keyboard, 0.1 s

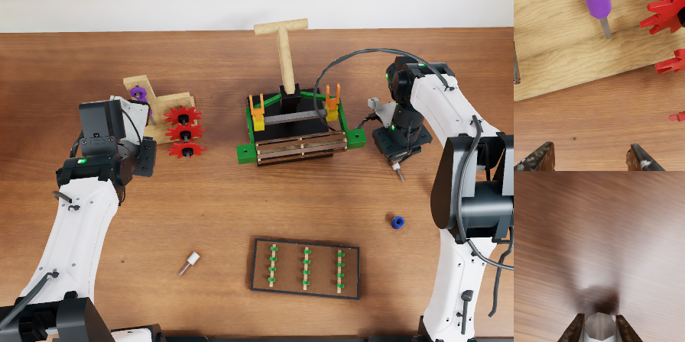R 283 862 372, 6 98 -18, 95 0 33, 14. L -250 745 351, -8 82 56, 98 16 -9, 36. Camera 881, -2 93 37, 100 2 0

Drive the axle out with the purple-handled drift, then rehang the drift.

R> x14 L> w6 i3 q2 l1
